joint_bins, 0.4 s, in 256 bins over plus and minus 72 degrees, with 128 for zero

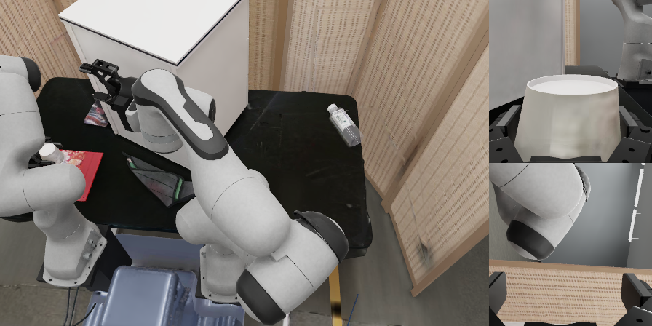R joints 41 -68 13 -165 111 149 122, 210 99 541, 26 96 -4, 0 4 100, 85. L joints 19 52 38 -116 -47 55 142, 268 394 116, -1 -100 2, -100 1 1, 67. Camera -442 -343 1200, 56 5 -83, 9 -100 0

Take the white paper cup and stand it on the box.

129 128 128 128 128 128 128 255 129 129 127 129 128 128 128 201
